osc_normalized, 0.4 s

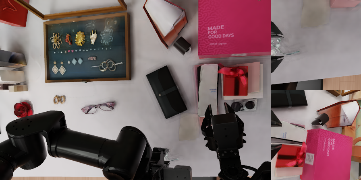R 244 -257 176, 63 11 -76, 17 -99 0, 33. L 64 -92 47, 1 -19 -98, -100 -4 0, 34. Camera 309 -216 876, -2 27 -96, 1 -96 -27

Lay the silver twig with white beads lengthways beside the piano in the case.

[0.000, 0.000, 0.000, 0.000, 0.000, 0.000, 0.40, 0.505, 0.294, 0.191, -0.008, -0.003, 0.464, 0.56]
